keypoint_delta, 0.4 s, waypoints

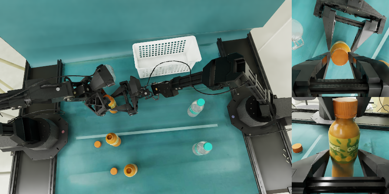R -162 758 245, -95 10 -29, -30 0 96, 43. L -167 683 244, 36 91 22, 55 -2 -84, 27. Camera 844, -1 94 34, 100 2 0

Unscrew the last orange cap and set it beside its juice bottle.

R500501501487499543512499461 L513501487466501554486499500
